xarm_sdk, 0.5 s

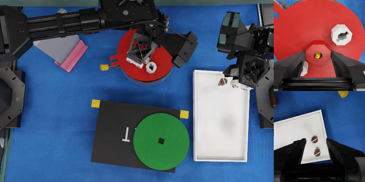R 66 -236 172, 8 29 -95, 96 -28 0, 37. L 127 -22 123, 0 2 -100, -86 50 1, 44. Camera -141 -7 792, 21 2 -98, 1 -100 -2
right.set_servo_cartesian([66.1, -236.2, 172.3, -179.9, -17.4, 73.8])
right.set_gripper_position(464)
left.set_servo_cartesian([126.6, -21.6, 122.6, 179.2, 0.8, -120.1])
left.set_gripper_position(543)

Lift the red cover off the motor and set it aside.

right.set_servo_cartesian([66.2, -236.3, 172.3, -179.9, -17.5, 73.8])
right.set_gripper_position(476)
left.set_servo_cartesian([96.9, 9.4, 179.0, 180.3, 1.2, -117.0])
left.set_gripper_position(0)
